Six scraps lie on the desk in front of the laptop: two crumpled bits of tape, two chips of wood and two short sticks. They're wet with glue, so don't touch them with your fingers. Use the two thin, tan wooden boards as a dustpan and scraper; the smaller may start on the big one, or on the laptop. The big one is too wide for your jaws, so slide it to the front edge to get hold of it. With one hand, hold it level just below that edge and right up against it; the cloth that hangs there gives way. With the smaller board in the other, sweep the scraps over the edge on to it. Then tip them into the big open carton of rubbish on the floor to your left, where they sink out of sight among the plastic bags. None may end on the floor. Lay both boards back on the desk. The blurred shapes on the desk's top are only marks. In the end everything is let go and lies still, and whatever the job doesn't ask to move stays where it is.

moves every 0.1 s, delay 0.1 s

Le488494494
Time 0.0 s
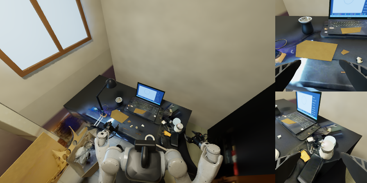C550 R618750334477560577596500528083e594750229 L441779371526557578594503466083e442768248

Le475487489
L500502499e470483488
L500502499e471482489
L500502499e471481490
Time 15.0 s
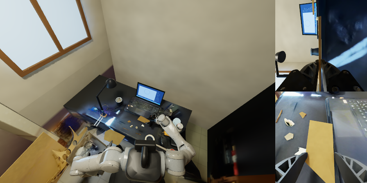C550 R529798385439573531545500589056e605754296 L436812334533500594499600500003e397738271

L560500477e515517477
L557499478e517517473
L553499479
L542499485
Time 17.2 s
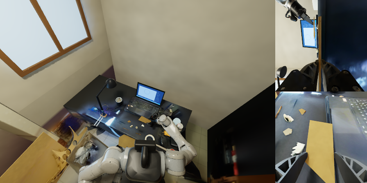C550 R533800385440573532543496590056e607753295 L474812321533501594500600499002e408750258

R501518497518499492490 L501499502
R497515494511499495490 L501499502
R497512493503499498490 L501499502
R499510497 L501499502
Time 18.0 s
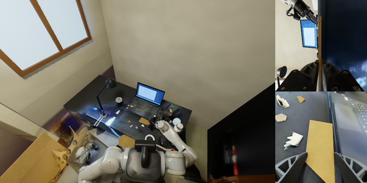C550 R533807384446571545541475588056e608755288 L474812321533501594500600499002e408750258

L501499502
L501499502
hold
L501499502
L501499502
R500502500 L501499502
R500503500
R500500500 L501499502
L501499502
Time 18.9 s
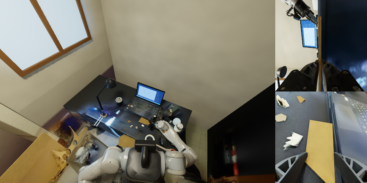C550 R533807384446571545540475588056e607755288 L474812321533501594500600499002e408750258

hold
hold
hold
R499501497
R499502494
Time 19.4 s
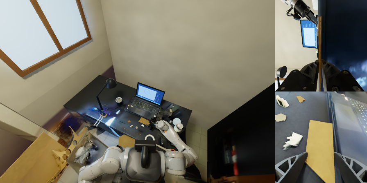C550 R533807384446571545540475588056e607755288 L474812321533501594500600499002e408750258

R496503488498500501490
R494503484496500502490 L501499502
R490506476489500505490
R488508471483500507490
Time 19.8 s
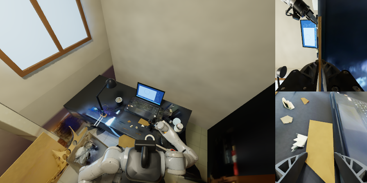C550 R531808380444572542541480589056e608756287 L474812321533501594500600499002e408750258

R489507474485500506490
R492505478490500504490
R491504474495500502490
R488503468
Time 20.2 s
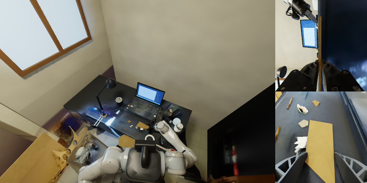C550 R526809370438573530542498591056e607757285 L474812321533501594500600499002e408750258

R487503465
R487503465
R484503466 L501499502
R481503467
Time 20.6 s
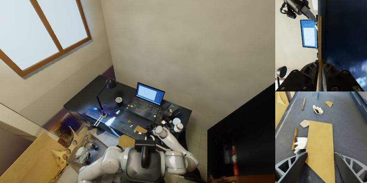C550 R520809358438573530542499591056e607758278 L474812321533501594500600499002e408750258

R478503468
R477502468 L501499502
R479502467
R479502467
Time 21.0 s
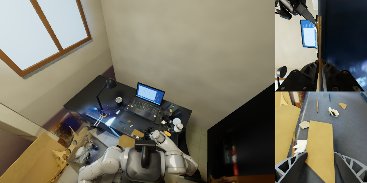C550 R512809348438573530542498591056e605760272 L474812321533501594500600499002e408750258

R484502474
R489503480
R495502489
R498502493 L501499502
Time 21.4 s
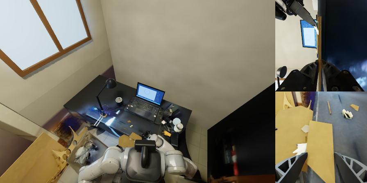C550 R506809340438573530542499591056e603761268 L474812321533501594500600499002e408750258

R500502496 L501499502
R500502497
R500502497
R500502498
R500502498 L500499502
R500502498
R503500504 L501499502
R505498509 L501499502
R507487521 L498499500
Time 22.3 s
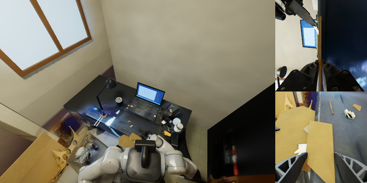C550 R506809339437573528541500591056e603761269 L474812321533501594500600499002e408750258

R508476530 L496499498
R504476541 L489499501
R499482546 L483500504e496493495
R496490556 L477500508e495491496
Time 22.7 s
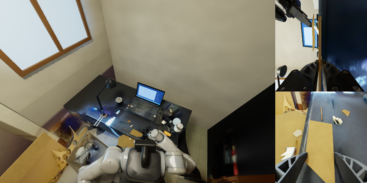C550 R508803350438573527541501591056e602761278 L472812321533500594501600500003e407749258

R493495562 L474501509
R493498565 L478501509
R493498565 L484500507
R494497560 L492500507
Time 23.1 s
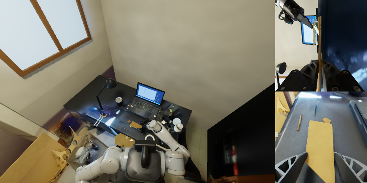C550 R506802373438573528541501591056e595762295 L463812324533501594500600499003e405745258

R494497554 L496499508
R496498538 L499499505e502500495
R498498525 L499499503e503500493
R499498512 L498499503
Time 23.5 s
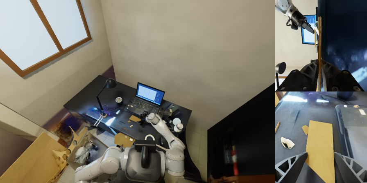C550 R505802390438573528542500591056e589759308 L462812326534501594500600499003e404745258

R499498505 L499499503
R499498502 L499499503
R499498502 L499499503
R499498502 L499499503
R499498502 L499499503
R500498501 L499499503
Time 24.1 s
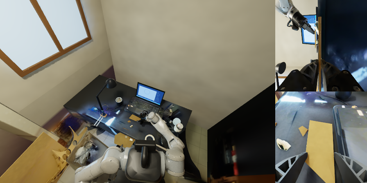C550 R505802392438573528542500591056e588759310 L462812326534501594500600499003e404745257

L499499503
L499499503
R500505501 L499499503
R500512501 L499499503
R500518500 L499499503
R499521499 L499499503
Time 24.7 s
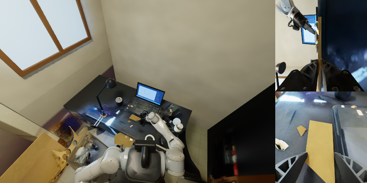C550 R505804393438573529542499591056e587759309 L462812326534501594500600499003e404745257

R499517499 L499499503
R500512498 L499499503
R497507492 L499499503
R494505485 L499499503
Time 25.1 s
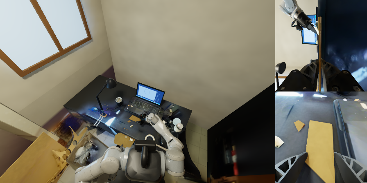C550 R504809393438573529542499591056e586760308 L462812326534501594500600499003e404745257

R490504473 L499499503
R489503466 L499499503
R487503463 L499499503
R486503463 L499499503
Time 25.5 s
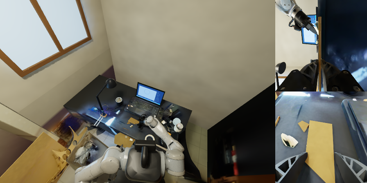C550 R500809384438573530542499591056e586763303 L462812326534501594500600499003e404745257

R486503463 L499499503
R487503463 L499499503
R487503463 L499499503
R486503463 L499499503
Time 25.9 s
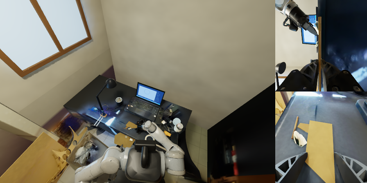C550 R494809371438573530542499591056e586767295 L462812326534501594500600499003e404745257

R486503462 L499499503
R486503462 L499499503
R486503462 L499499503
R486503462 L499499503
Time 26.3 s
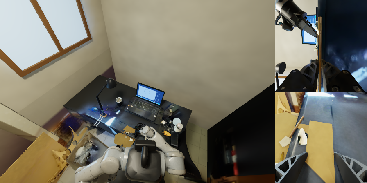C550 R489809359438573530542499591056e585769287 L462812326534501594500600499003e404745257

R489503469 L499499503
R491503477 L499499503
R496503487 L499499503
R498503492 L499499503
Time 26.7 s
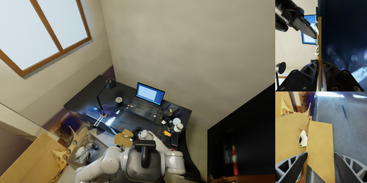C550 R484809350438572530542499591056e584771282 L462812326534501594500600499003e404745257

R500503496 L499499503
R500503496 L499499503
R500503496 L499499503
R500503496 L499499503
R500503497 L499499503
R500502497 L499499503
R502502501 L499499503
R504502506 L499499503
R509502519 L499499503
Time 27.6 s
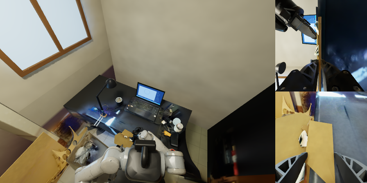C550 R484809349437572529541500591056e584771282 L462812326534501594500600499003e404745257

R514502530 L499499503
R518501537 L495499500501499500498
R517500537 L492499496502498500498
R514500528 L483500489503496500498e506500487
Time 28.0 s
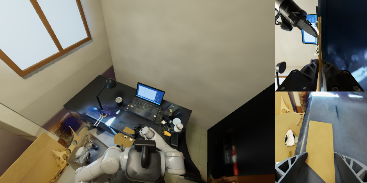C550 R488809358437572528541500591056e585769287 L461812326533500594500600500003e405745256

R510500519 L476502483503496499498e508499483
R505500509500501500514 L461507484502492500498
R503500506500501500511 L450510488500488501498
R502500503500500500520 L445511490500487501498
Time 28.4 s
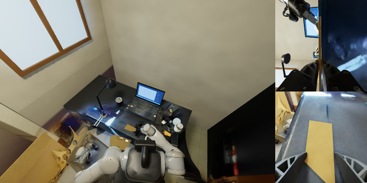C550 R491809364437573528541500591062e586768291 L449813321524496597502600503003e407745250

R501500502500500500512 L443511490500487501498e511501483
R503494501500500500509 L441512489500486501498e514502481
R504489500 L440513487499486501498
R510475500 L441513488500486501498
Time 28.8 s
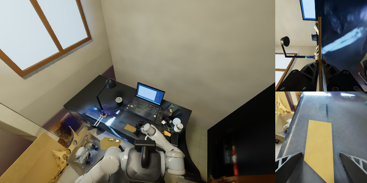C550 R492809364438573528541501591079e587768291 L425818318504497600501600503003e411745245

R516465499 L441513488500486501498
R531461501 L442513488499486501498e517511492
R542462501 L442513487498486501498e518511492
R545466502 L441515483498485500498
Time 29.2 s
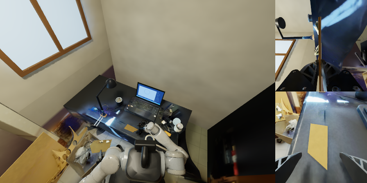C550 R501797362437573527541501591080e594764290 L402824314484498599501600502003e416749243

R540470500 L441515484498485500498
R527479500 L443515486498485501498
R517486501 L443515484497486500498
R507493500 L447517485497486500498
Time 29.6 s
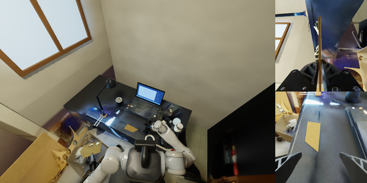C550 R515787362438573528541501591080e605758287 L378830308464501593502600499003e420755246

R503497501 L450519486498486501498e518529533
L460525491491489496498e508513515
R499498500e505495503 L465529491484491491498e491490492
R499498500e505494504 L475529495482494488498
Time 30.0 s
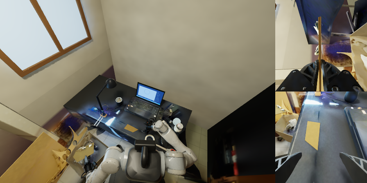C550 R517786362438573528542501591080e606757287 L360841304449513585507599489003e424761253

R500498501 L485534501482495487498
L491527502485496489498
L493521503488497491498
L493520503486499489498
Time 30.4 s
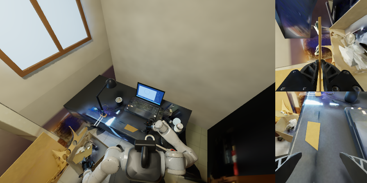C550 R517786362438573528541500591080e607756287 L353854303447543574525591465003e418755249

L493520503484500487498
L492520504482501486498
Re506493504 L494523504481501485498
Re506492504 L493521505481500485498
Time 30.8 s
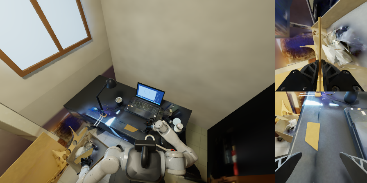C550 R517786362437573528541501591080e607755288 L351863303458569559541572444003e411749250

L494521506481500485498
L494514505487500490498
L494509504492500495498
L498505500496500497498
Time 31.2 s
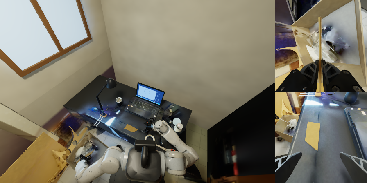C550 R517786362437573528541500591080e609754288 L349871305472587540551549429003e407749259

L497500502
L498499500
hold
hold
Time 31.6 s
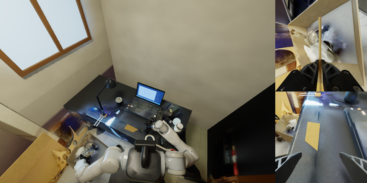C550 R517786362437573528541500591080e609754288 L349872305473588538552547428003e407749260

hold
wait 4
L503494501503501502498
L506488503506503504498
L515474505513507507498
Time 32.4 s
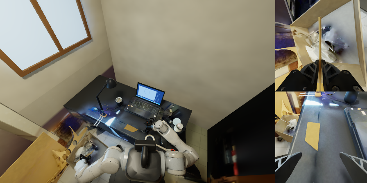C550 R517786362437573528541500591080e609754288 L349870305472587541550550429003e406747258

L521461508518510509498
L529453506522512511498
L531447510525513513498
L535449510525513512498
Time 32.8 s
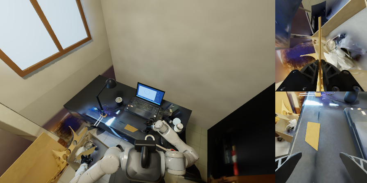C550 R517786362437573528541500591080e609754288 L358853309469566568531575441003e405740247

L534450513526513513498
L537454517523515509498
L539460518518517505498
L542462526515518502498
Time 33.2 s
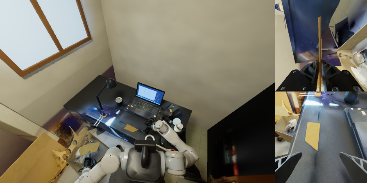C550 R517786362437573528541500591080e609754288 L373833314479534592509594468003e408738241

L544467529512519500498
L546469532512520499498
L546471532512519499498
L547471533512519499498
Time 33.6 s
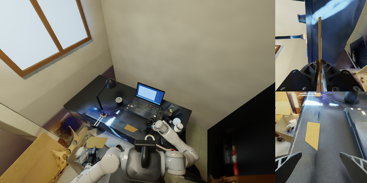C550 R517786362437573528541500591080e609754288 L391819326506516599502599484003e405736244

L547470534513519500498
L543474537512517500498
L540478540510516499498
L533487548505510499498
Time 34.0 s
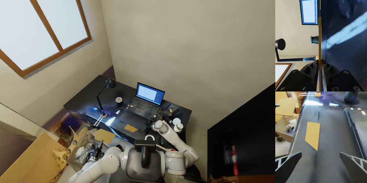C550 R517786362437573528541500591080e609754288 L410809339531500595501600500003e403737250

L528496554500504500498e503514513
L525498553e505517513
L521498550500502500498
L515500536
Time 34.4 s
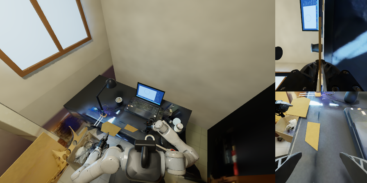C550 R517786362437573528541500591080e609754288 L422807359538500593500600500003e403743256

L510500523
L506505511
L503506506
L501505501500500500514
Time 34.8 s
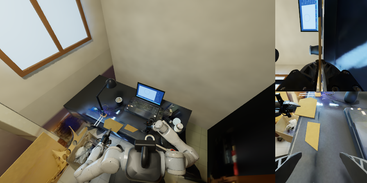C550 R517786362437573528541500591080e609754288 L426808368539500592500600500003e405747260

L500501500500500500508
L500499500500500500505
hold
hold
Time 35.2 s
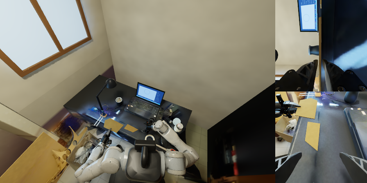C550 R517786362437573528541500591080e609754288 L426809368539500592500600500011e405748261

hold
hold
L500500500500500500505
L500500500500500500505
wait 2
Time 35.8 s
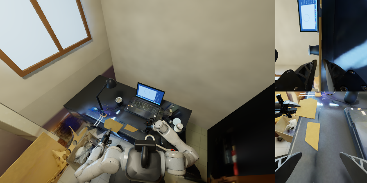C550 R517786362437573528541500591080e609754288 L426809368539500592500600500015e405748260

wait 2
L496500494
L493500487
L491501484
L490501484
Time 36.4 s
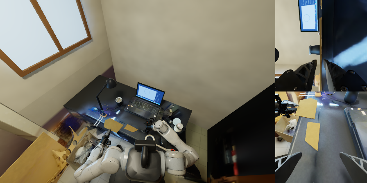C550 R517786362437573528541500591080e609754288 L425809365539500592500600500015e405747260

L493500490500500500485
L497500496500500500485
L500500500500500500495
hold
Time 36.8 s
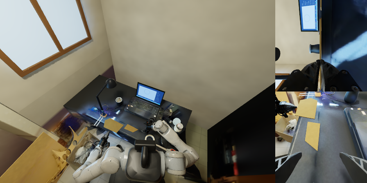C550 R517786362437573528541500591080e609754288 L422809361539500592500600500000e404745258

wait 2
L501500504
L503500508
L506499514
L508500517
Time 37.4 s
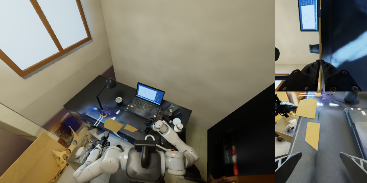C550 R517786362437573528541500591080e609754288 L423809364539501592500600500000e404746259

L507499515
L505499512
L503500506
L502500502
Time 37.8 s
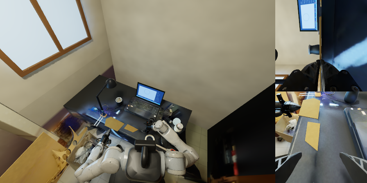C550 R517786362437573528541500591080e609754288 L425809369538500592500600500000e405748261

hold
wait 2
L498499494500500500514
L496499488500500500510
L492497481500500500524
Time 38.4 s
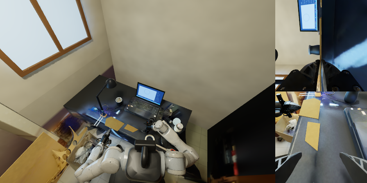C550 R517786362437573528541500591080e609754288 L425809367539500592500600500007e405747261

L490494479500500500516
L491494480498500501527
L493493483497500501519
L494491484496500501529
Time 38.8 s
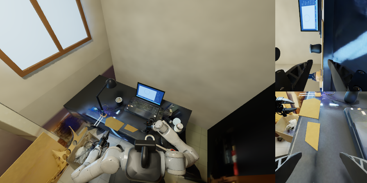C550 R517786362437573528541500591080e609754288 L421807360539502592499600498038e402741257

L494491484496500502520
L496491486496501502523
L496493487497501501514
L498496493498500500508
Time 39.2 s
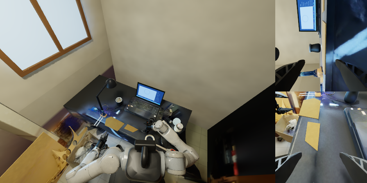C550 R517786362437573528541500591080e609754288 L419804354539508592497600493070e398733255

L499498497
hold
hold
hold
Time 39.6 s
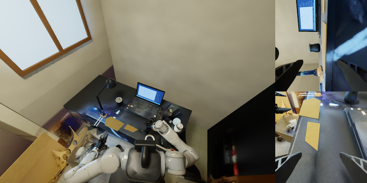C550 R517786362437573528541500591080e609754288 L418803353539509592497600491074e397730255

hold
hold
hold
hold
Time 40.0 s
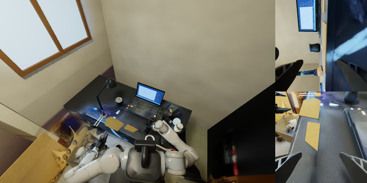C550 R517786362437573528541500591080e609754288 L418803353539509592497600491074e397730255

hold
hold
hold
hold
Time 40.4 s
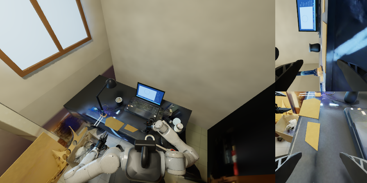C550 R517786362437573528541500591080e609754288 L418803353539509592497600491074e397730255

hold
hold
hold
